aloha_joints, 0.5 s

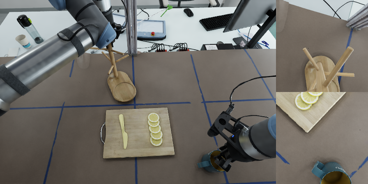R joints 30 -85 134 -98 109 25, 295 -301 200, 0 0 -100, 69 -73 0, 40. L joints -58 -167 -41 -92 -127 -57, 778 97 276, -1 0 -100, 24 -97 0, 23. Camera 230 -11 759, 51 -2 -86, -5 -100 0
[-1.017, -2.917, -0.724, -1.601, -2.220, -0.996, 0.26, 0.519, -1.481, 2.341, -1.718, 1.904, 0.432, 0.45]

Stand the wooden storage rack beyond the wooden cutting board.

[-1.013, -2.911, -0.716, -1.617, -2.218, -1.009, 0.57, 0.519, -1.481, 2.341, -1.718, 1.904, 0.432, 0.45]
